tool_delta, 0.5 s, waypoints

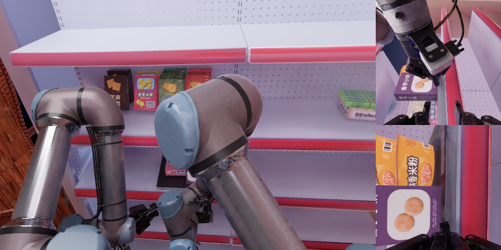R -22 764 686, 9 26 96, -2 97 -25, 0. L -166 777 606, 81 -1 58, 0 100 1, 37. Camera 790, -3 55 84, 100 5 0

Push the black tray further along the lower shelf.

R501500509500500500500 L500500500500500500499
